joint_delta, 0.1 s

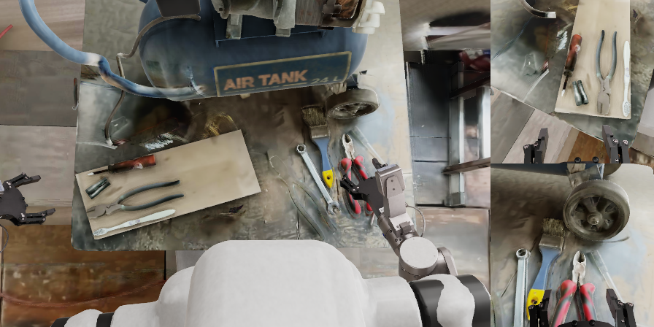R joints -64 16 12 -130 10 10 9, 255 -259 48, 80 18 -57, 22 -97 0, 70. L joints -86 110 115 -94 -41 -16 -65, 256 423 124, 26 -66 -71, -93 -37 1, 70. Camera 104 15 1100, 18 -2 -98, -10 -99 0

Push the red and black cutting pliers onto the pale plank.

R512501494509497502498500 L500500500500500500500501
